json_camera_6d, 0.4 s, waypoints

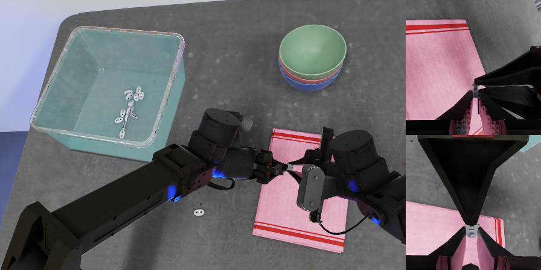R 178 65 780, -48 -10 87, 14 -99 -4, 11. L 152 64 775, 86 11 49, 48 9 -87, 5. Camera 844, -15 -47 -87
{"right": {"position": [0.178, 0.065, 0.780], "rotation": [-0.868, -0.102, -0.485, 0.138, -0.990, -0.040], "gripper": 0.011}, "left": {"position": [0.152, 0.064, 0.775], "rotation": [0.140, -0.990, -0.030, 0.483, 0.095, -0.871], "gripper": 0.005}}

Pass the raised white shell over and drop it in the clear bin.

{"right": {"position": [0.173, 0.065, 0.776], "rotation": [-0.854, -0.094, -0.512, 0.129, -0.991, -0.034], "gripper": 0.026}, "left": {"position": [0.152, 0.065, 0.775], "rotation": [0.141, -0.990, -0.028, 0.484, 0.094, -0.870], "gripper": 0.000}}
